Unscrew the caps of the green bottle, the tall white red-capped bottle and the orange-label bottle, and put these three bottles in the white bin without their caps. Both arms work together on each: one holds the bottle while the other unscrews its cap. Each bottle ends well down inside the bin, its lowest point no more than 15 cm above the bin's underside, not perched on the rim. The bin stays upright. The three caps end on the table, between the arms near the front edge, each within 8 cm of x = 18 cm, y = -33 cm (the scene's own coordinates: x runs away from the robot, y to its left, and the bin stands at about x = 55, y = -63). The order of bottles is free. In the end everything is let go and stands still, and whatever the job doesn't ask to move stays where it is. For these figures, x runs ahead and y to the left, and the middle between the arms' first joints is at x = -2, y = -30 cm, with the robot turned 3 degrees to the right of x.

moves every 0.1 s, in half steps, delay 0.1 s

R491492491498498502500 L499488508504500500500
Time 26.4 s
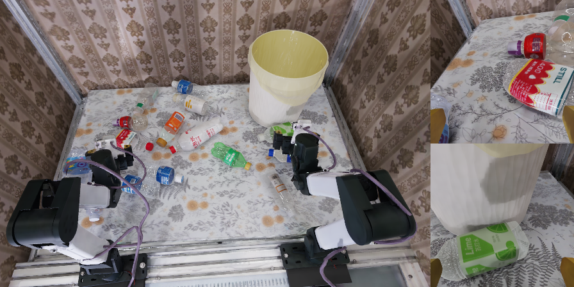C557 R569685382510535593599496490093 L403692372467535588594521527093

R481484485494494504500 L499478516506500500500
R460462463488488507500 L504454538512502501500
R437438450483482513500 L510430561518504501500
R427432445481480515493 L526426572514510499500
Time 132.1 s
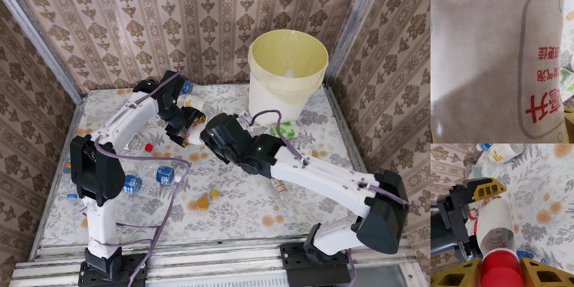C557 R496655357459562567567571476029 L483678374545589507559464572074

R499514490568388374490 L498498498502506500490
R501516488570386372490 L496500500502508502490
R501518488570386370490 L494504504504508502490
R503518488568388372490 L492504505504508502490
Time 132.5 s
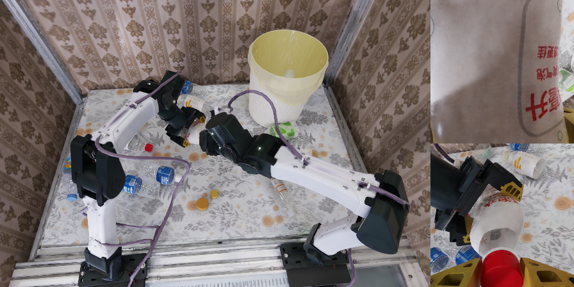C557 R494654357459561568591523535029 L483679375546589506559465573073

R503518488568392374490 L492502507504508500490
R503518490568392374490 L489504509504508500490
R505518490568394374490 L489504513504508500490
R504516492568394376490 L489506515504508500490
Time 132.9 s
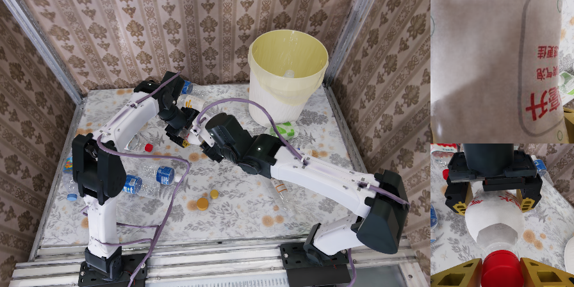C557 R493654356459562567556459572029 L482680375545589506559465573073

R511506485550424409490 L489506513504508500490
R515498479530452442490 L487504511504506498490
R520494475514476469490 L485504511504506498490
R521492479507488482490 L487502509504506498490
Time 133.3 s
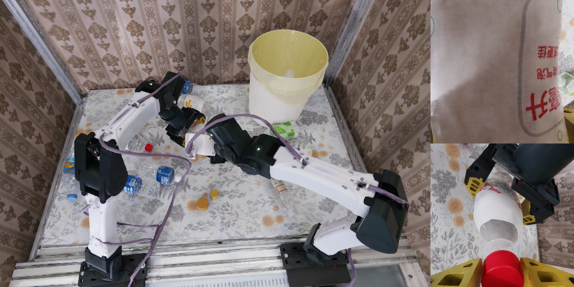C557 R493656355459562567506429570029 L482681376545589506560465572073

R525488478503494488490 L487502509
R528488476501498490490 L488500507
R524488471499498492490 L490500507
R522486469 L492500507
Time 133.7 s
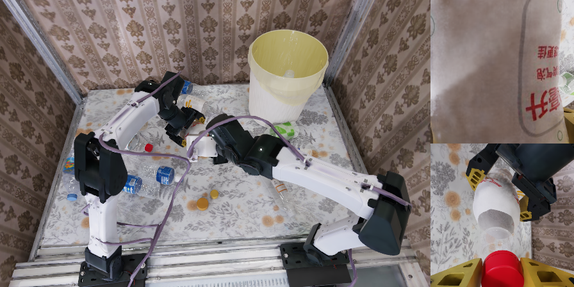C557 R495655355461562568501427568029 L482681377545589506562465570073

R520482467 L492500507
R516484469 L492500507
R514486473 L492500507
R510488477 L492500507
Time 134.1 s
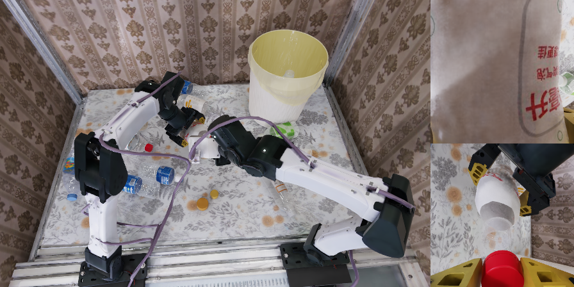C557 R497654353462563568500427568029 L482681377545589506562465570073

R509492479 L492500507
R507490478 L492500507
R507490480 L492500505
R507490480 L492500505
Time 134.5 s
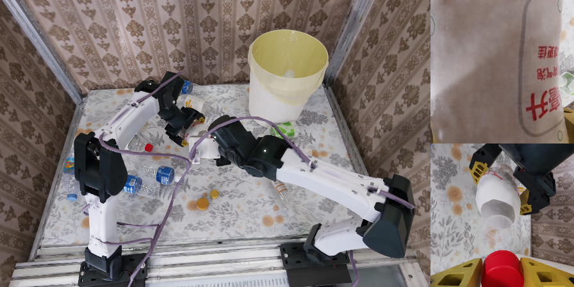C557 R497654353462563568500427568029 L481682377545589506562465570073

R507490478 L496498504
R507490478 L496500504
R507490480 L496500504
R507490480 L496498504
R507490480 L496498504
R507490480 L496498504
R507490478 L496498504
R505490482 L496498504
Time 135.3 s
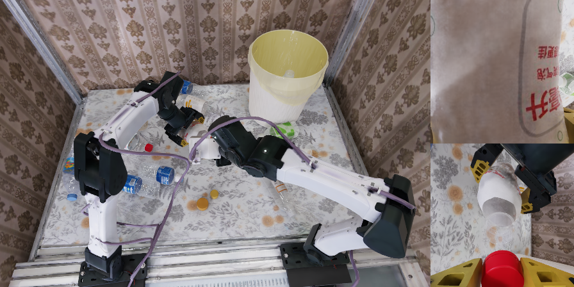C557 R497654352462563567499427568029 L481682377545589506562464570073

R505492488 L496498504
R503496492
R503500492
R502498494
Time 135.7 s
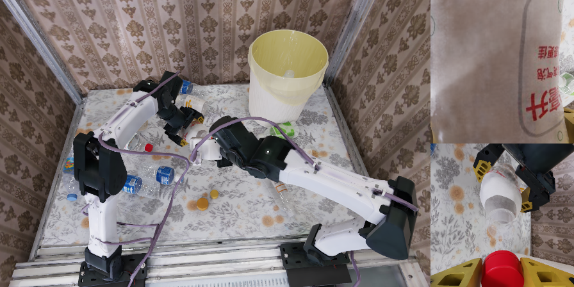C557 R498653351461563567499427568029 L481681377545589506562464570073

R502498494
R502498494
R502498494
R502498494
R500498494
R500498494
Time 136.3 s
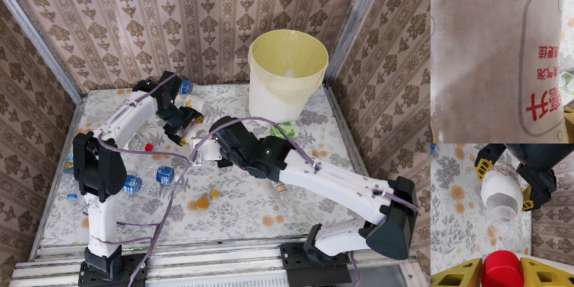C557 R498653351462564567499427568029 L480681377546589506562464570073

R500498494
R503510488494502500490
R505522482488504497490
R512550473476508492490
R516572465465512490490
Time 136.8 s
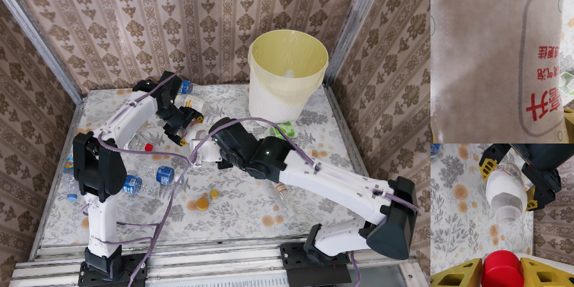C557 R498654350462565566498429570029 L480681377546589506562464570073

R514570469467512490490
R512584463463514486490
R511598459457514483490
R509590460461512485490
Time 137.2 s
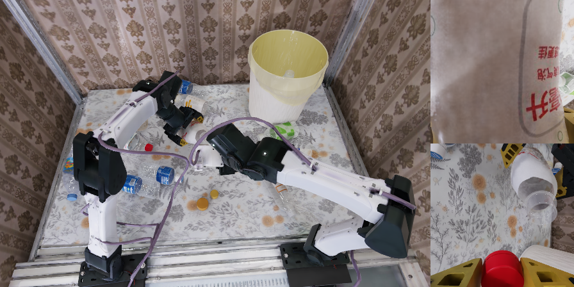C557 R501661346469574559499437578029 L480681377546589506562464570073

R515596459457514485490
R517598453455514485490
R515592457459512485490
R517602451455514481490
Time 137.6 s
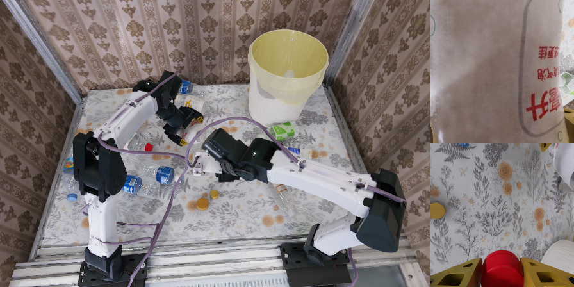C557 R502670342476584549501450587029 L480681377546589506562464570073

R522610445451514479490
R523600449457512481490
R527604446453514479490
R532610440451516479490
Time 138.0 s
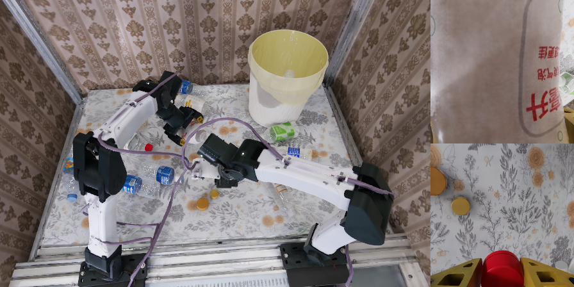C557 R502680338483592537504464593029 L480681377546589506562464570073

R534606444453514477490
R540614438449514475490
R542614437447516475490
R542604441453514475490
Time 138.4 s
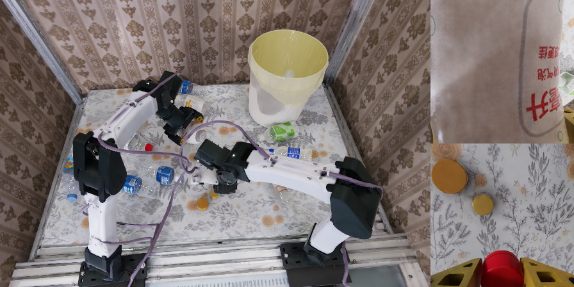C557 R503688334488596525506475597029 L480681377546589506562464570073

R544612445457514475490
R543614451461514478490
R541608456465512482490
R532606466473512486490
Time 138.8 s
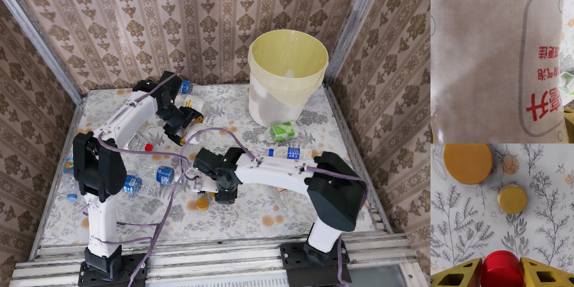C557 R505700328496599511508490599029 L480681377546589506562464570073

R524600475481510491490
R517584481486508493490
R519570481486506495490
R519550481488506495490
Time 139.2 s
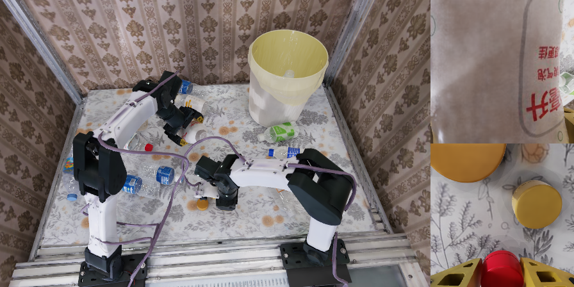C557 R507712326500600505510495599029 L480681377546589506562464570073

R521540481486506493490
R525538480487506491520
R527538478485506491520
R527536478485506491518
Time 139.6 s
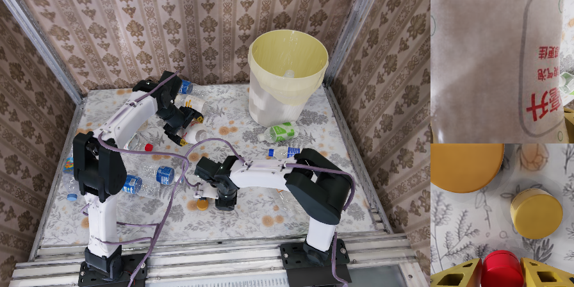C557 R506713327498600505511495599038 L480681377546589506562464570073

R527536478485506491500
R529538478485506489500
R529538478485506489500
R529522478485506489500
R529504478487506491500
R525474484490510497500
R523444487492512503500
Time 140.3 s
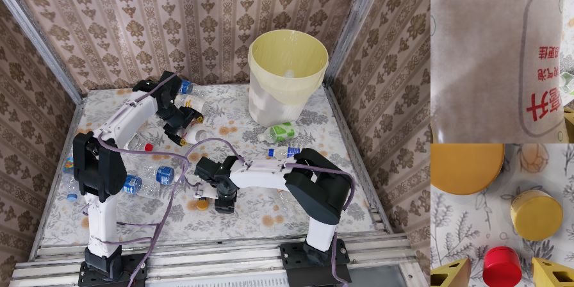C557 R506713327498600505511495599047 L480681377546589506562464570073

R518428495499516516500
R512428503504520526500
R514442505506524530500
R514460505506526532500
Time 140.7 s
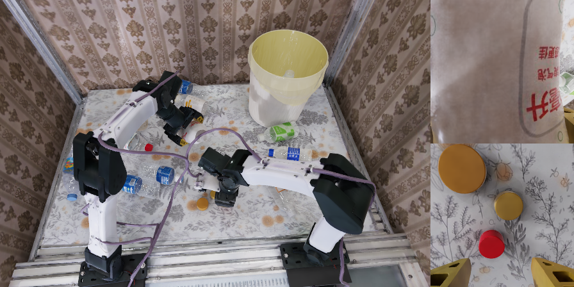C557 R504699329486598513517490598047 L480681377546589506562464570073

R510472507506526534500
R499470514510526539500
R491464519513524543505
R487460523515524545505
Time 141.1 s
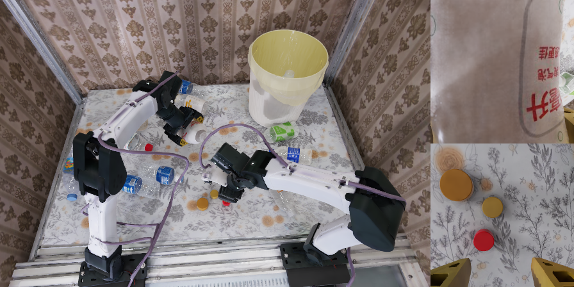C557 R506691331473594522528486595047 L480681377546589506562464570073

R486460527515524547500
R484458529517524547500
R484456533517526549500
R482454533519524549500
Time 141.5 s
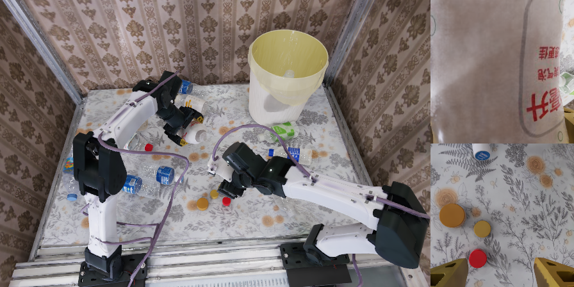C557 R504681335454581536542484589051 L480681377546589506562464570073

R482450537521526549500
R483446541523526550500
R483442543523528552505
R483440543525526552505
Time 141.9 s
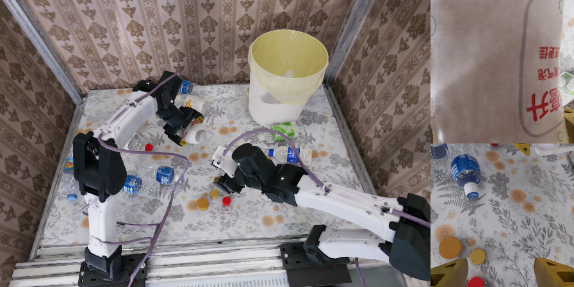C557 R502673338442565549554485583053 L480681377546589506562464570073

R485438541525526554500
R485434541525526554500
R487430541527526556500
R485424539529526556500
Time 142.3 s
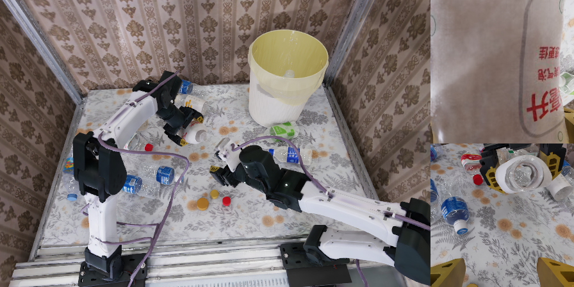C557 R500664344437546563566489574056 L480681377546589506562464570073

R486426537529526556500
R484430535527524554500
R483458539519520541500
R484486537510516529500
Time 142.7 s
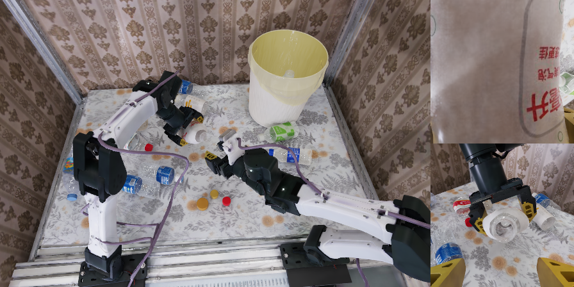C557 R498653349437522574575495566056 L480681377546589506562464570073

R486502533505512518500
R488504527503510514500
R493500522503508512500
R493498520503506512500
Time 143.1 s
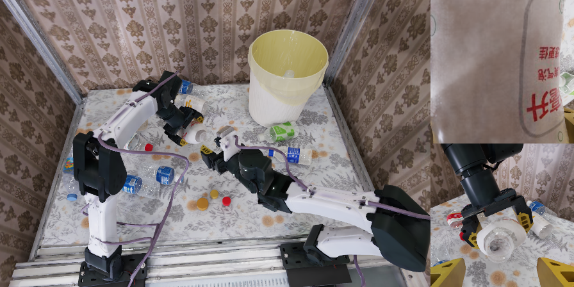C557 R495654353440516578579498561056 L480681377546589506562464570073

R493498520501506510500
R491502519501504508500
R489504521500504506500
R489500519502504506500
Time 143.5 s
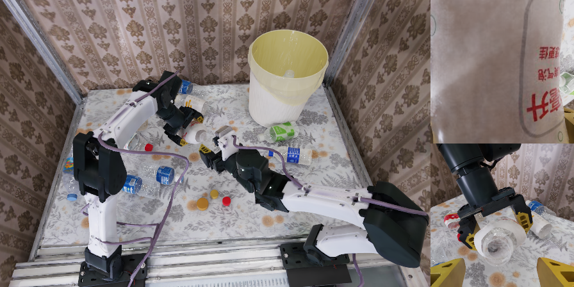C557 R495655354441517579580498560056 L480681377546589506562464570073

R491496515501504508500
R495494512501502508500
R497494512501502508500
R497494512501502508500
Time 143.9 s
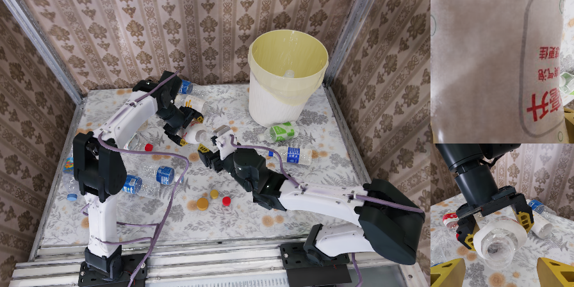C557 R494656355441517579580498560056 L480681377546589506562464570073

R495494510501502508500
R495494510501502508500
R495494510501502508500
R495494510501502508500
R497494510501502508500
R497496510501502508500
R499496508502502506500
R502496506
